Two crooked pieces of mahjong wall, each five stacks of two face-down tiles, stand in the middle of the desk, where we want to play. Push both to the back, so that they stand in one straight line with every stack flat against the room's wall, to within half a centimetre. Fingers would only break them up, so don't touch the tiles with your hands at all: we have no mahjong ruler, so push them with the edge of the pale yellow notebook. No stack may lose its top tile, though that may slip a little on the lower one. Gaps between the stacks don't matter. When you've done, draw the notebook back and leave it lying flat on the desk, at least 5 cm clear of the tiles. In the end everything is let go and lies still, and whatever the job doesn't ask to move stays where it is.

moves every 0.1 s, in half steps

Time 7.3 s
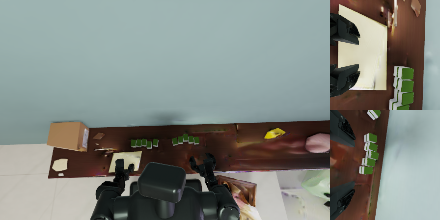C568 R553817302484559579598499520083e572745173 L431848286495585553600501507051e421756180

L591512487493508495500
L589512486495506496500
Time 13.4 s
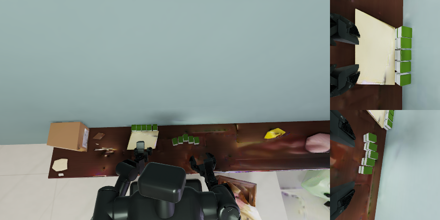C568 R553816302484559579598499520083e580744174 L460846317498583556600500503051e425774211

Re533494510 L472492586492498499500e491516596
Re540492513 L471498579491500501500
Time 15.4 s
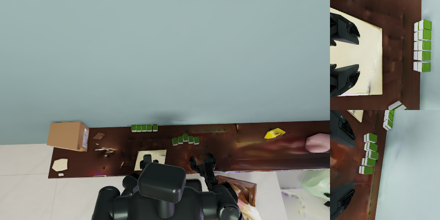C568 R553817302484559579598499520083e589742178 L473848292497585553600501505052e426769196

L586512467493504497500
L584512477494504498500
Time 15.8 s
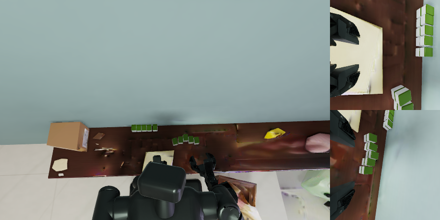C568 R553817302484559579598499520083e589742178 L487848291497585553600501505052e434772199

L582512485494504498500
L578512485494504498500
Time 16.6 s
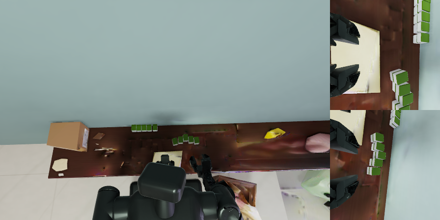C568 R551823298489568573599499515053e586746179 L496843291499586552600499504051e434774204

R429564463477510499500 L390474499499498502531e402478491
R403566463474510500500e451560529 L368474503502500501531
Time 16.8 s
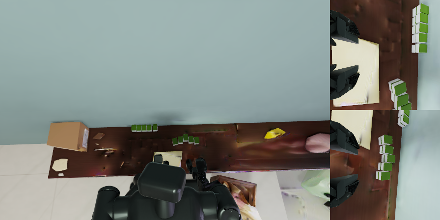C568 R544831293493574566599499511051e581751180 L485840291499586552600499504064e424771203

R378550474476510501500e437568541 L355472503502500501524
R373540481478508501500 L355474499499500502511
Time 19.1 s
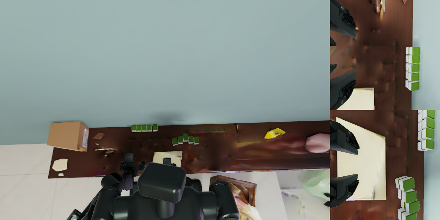C568 R502847287498585552600500503051e560769198 L447833291498586552600500504083e396753197

R503512503
R497512501
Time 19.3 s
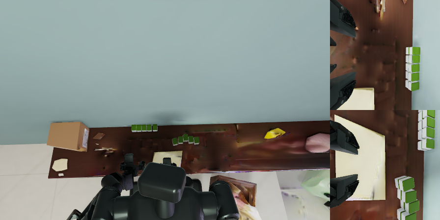C568 R502848287498585553600500503051e562770199 L447833291498586552600500504083e396753197

R500500500
R500500500
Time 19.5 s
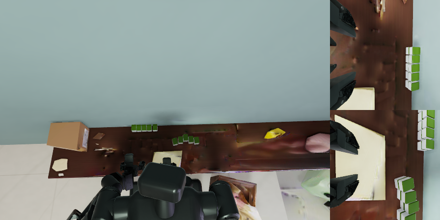C568 R502848288498585553600500504051e562770199 L447833291498586552600500504083e396753197

hold
hold
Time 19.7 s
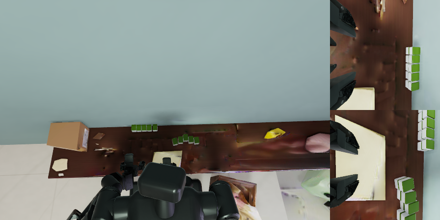C568 R502848288498585552600500504051e562770199 L447833291498586552600500504083e396753197

hold
R514508497
R526514496499502497500
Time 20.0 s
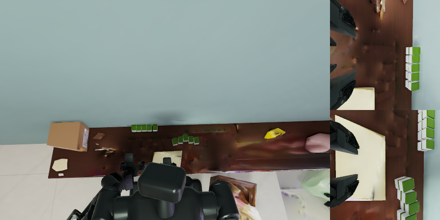C568 R502848288497585552600501504051e562770199 L447833291498586552600500504083e396753197

R544512499
R561510500e562500518
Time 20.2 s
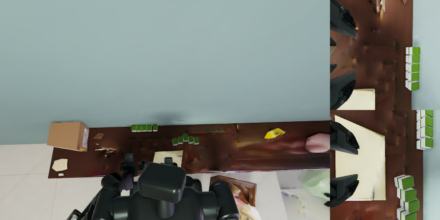C568 R504847288497585553600502503051e565770200 L447833291498586552600500504083e396753197

R578512501498500495500e578496520
R583512505499498493500
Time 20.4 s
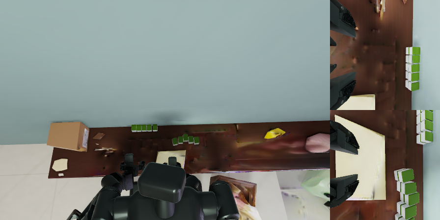C568 R510848289496585553600502504051e572769202 L447833291498586552600500504083e396753197

R583512505499500493500
R584512501499500493500
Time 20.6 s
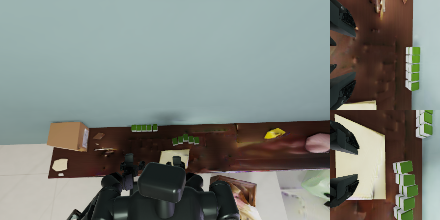C568 R517848290497585553600501504051e577768202 L447833291498586552600500504083e396753197

R581512500
R582512500498502495500
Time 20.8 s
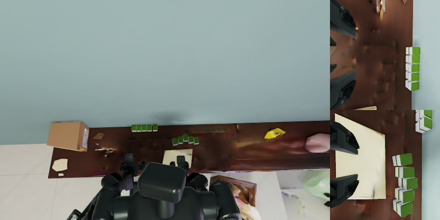C568 R523848291497585553600502504051e581766201 L447833291498586552600500504083e396753197

R579512499498502495500
R575512497496500494500
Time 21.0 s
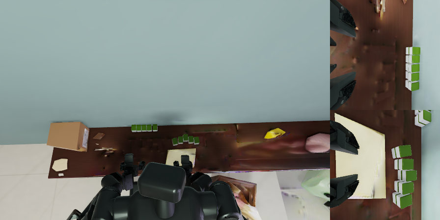C568 R529848292497585553600502503051e585765201 L447833291498586552600500504083e396753197

R556512496496500494500
R542510494498500495500
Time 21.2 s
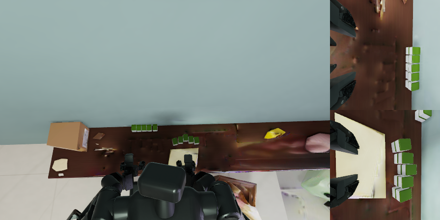C568 R533848292497585553600501503051e588763201 L447833291498586552600500504083e396753197

R520496493
R508482497498500499500
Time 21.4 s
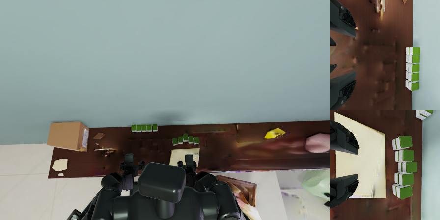C568 R535847292498585552600500503051e588763201 L447833291498586552600500504083e396753197

R500484500
R498492504
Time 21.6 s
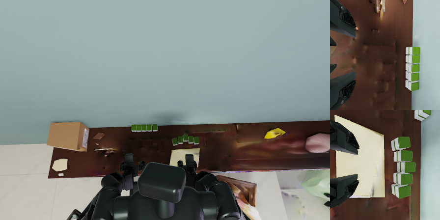C568 R535846292498585552600500503051e589763201 L447833291498586552600500504083e396753197

hold
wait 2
R502494494504500500500
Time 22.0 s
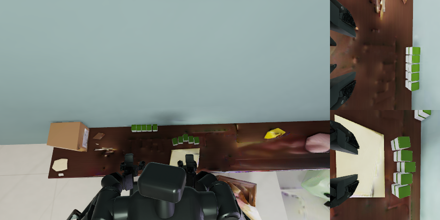C568 R535846292498585553600500503051e589762200 L447833291498586552600500504083e396753197

R503488493507500499500
R501492468508500501500
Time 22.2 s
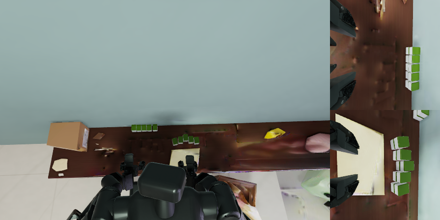C568 R536844291499583556600499503051e590760198 L447833291498586552600500504083e396753197

R503494453510500502500
R505502433508498501500
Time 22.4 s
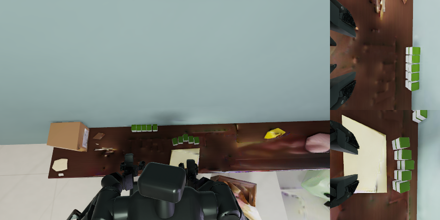C568 R537844287499581559600500503051e592756194 L447833291498586552600500504083e396753197

R505502426508498501500
R504512439508500501500
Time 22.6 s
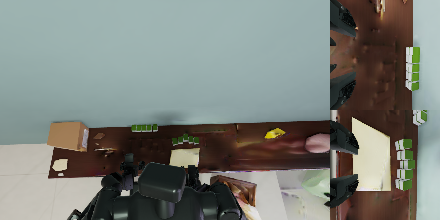C568 R538844281498578562600500503051e594752190 L447833291498586552600500504083e396753197

R502520455508500501500
R499522482506500501500
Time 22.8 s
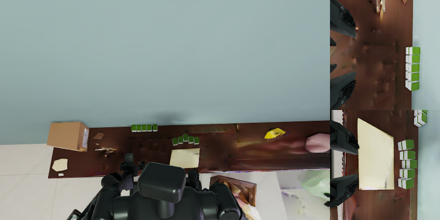C568 R538846277498576565600500503051e594751188 L447833291498586552600500504083e396753197

R498524499504500500500
R495514526
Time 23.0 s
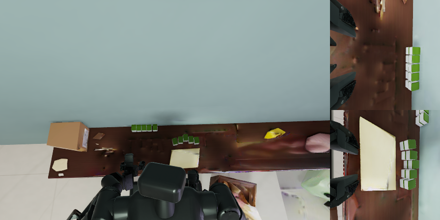C568 R538848278498575566600500503051e593752189 L447833291498586552600500504083e396753197

R494506539
R493500547
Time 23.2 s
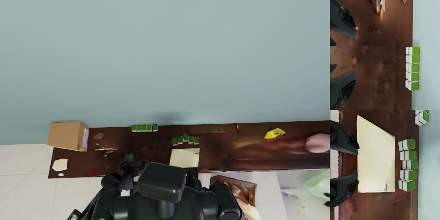C568 R537849282498575566600500503051e592754190 L447833291498586552600500504083e396753197

R496498550
R497496542
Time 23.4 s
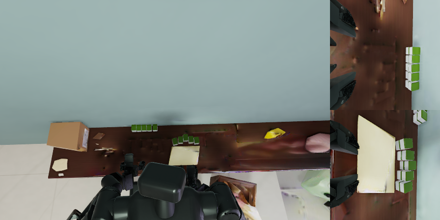C568 R537849286498575566600500503051e591756192 L447833291498586552600500504083e396753197

R498496534
R498498530
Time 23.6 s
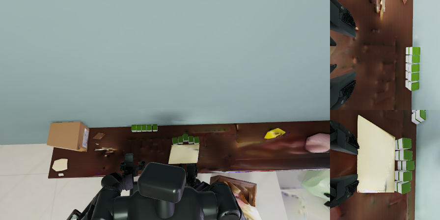C568 R536849289498575566600500503051e591757194 L447833291498586552600500504083e396753197

R499496532e486512507
R499496532e486512507
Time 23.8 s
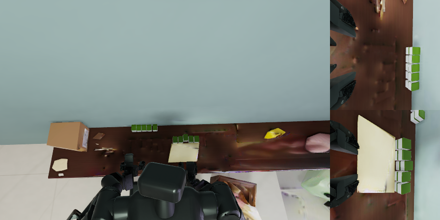C568 R536849291498576565600500504051e589759195 L447833291498586552600500504083e396753197

R500496530
R501496544
